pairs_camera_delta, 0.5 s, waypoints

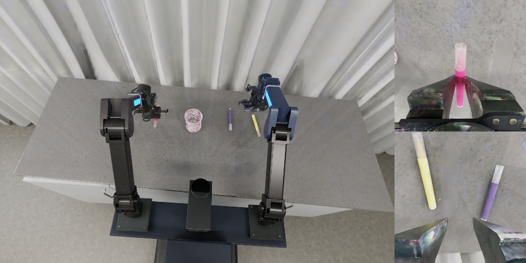R 269 -109 1108, -21 34 92, -98 -2 -22, 40. L -215 -76 1107, 15 23 96, -99 1 15, 14. Camera 1015, 1 -45 -89

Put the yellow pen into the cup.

R: position x=+36 y=+14 z=+14 rotation rx=-1.9 ry=+5.8 rz=-5.1 grip=+1 | L: position x=-26 y=+11 z=+14 rotation rx=+0.2 ry=-6.6 rz=+3.5 grip=-14
